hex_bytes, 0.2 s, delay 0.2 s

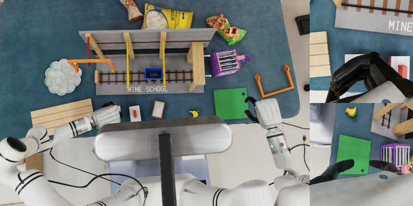R 368 978 135, -42 85 31, -17 -41 90, 30, tips 1 99 120, -13 127 147, -18 70 92, -34 75 80, -51 77 69. L -187 1063 121, -3 97 26, 99 -1 13, 31, tips -1 97 120, 17 125 146, 20 69 88, 37 74 78, 53 78 69. Camera 1127, 0 99 15, 100 0 0

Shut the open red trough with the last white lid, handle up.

800800800800800800AB68008008008008008008008008008008008008008008007EC801844800800800FFF800800800800800800800800800800800800800800800
